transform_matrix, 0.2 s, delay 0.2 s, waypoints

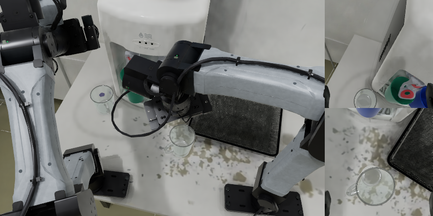R 145 13 180, 37 -6 -93, 34 -92 20, 98. L 232 268 328, 84 0 -55, 14 -97 22, 98. Camera -223 15 719, 57 6 -82, 11 -99 0
right matrix: 0.863 0.343 0.371 0.145 0.391 -0.918 -0.060 0.013 0.320 0.197 -0.927 0.180; gripper: 0.098
left matrix: 0.528 0.145 0.837 0.232 0.262 -0.965 0.002 0.268 0.808 0.218 -0.548 0.328; gripper: 0.098

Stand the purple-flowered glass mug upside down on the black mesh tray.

right matrix: 0.848 0.322 0.420 0.154 0.384 -0.921 -0.069 0.070 0.365 0.220 -0.905 0.176
left matrix: 0.532 0.140 0.835 0.231 0.260 -0.966 -0.003 0.268 0.806 0.219 -0.550 0.327
